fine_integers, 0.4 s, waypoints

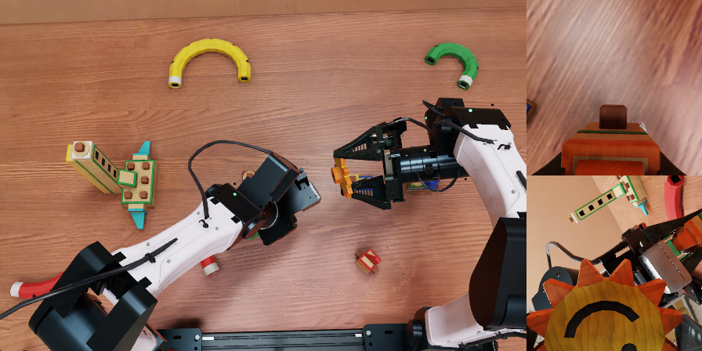R 270 -107 215, 0 96 -26, -50 -23 -84, 81. L 242 -7 66, 20 -36 -91, -89 -46 -1, 31. Camera 19 24 908, 34 1 -94, -2 -100 -1
26976,-10690,21544,-17914,4783,3675,8070,24231,-678,6562,24676,-14976,5365,3087

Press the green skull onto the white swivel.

22903,-8915,19099,-19413,9195,7134,3975,21260,1656,12203,22987,-16703,11691,0
